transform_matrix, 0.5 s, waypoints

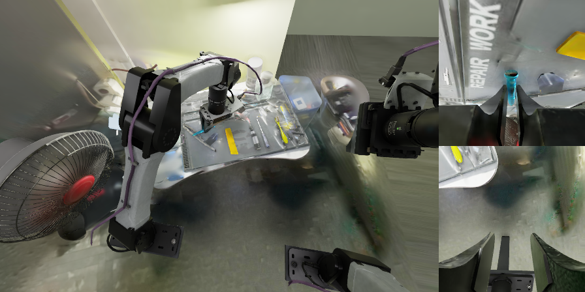R 268 -269 183, 48 1 -88, 4 -100 1, 45. L 380 141 11, -12 14 -98, -79 -61 1, 11. Camera 54 -2 564, 42 13 -90, 15 -99 -8
right matrix: 0.876 0.036 0.482 0.268 0.036 -0.999 0.009 -0.269 0.482 0.009 -0.876 0.183; gripper: 0.045
left matrix: 0.598 -0.792 -0.121 0.380 -0.780 -0.611 0.140 0.141 -0.185 0.011 -0.983 0.011; gripper: 0.011

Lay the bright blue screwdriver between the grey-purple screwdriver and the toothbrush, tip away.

right matrix: 0.875 0.028 0.483 0.268 0.028 -1.000 0.006 -0.268 0.483 0.008 -0.876 0.183
left matrix: 0.496 -0.868 -0.015 0.381 -0.864 -0.495 0.093 0.123 -0.089 -0.033 -0.996 0.065; gripper: 0.000
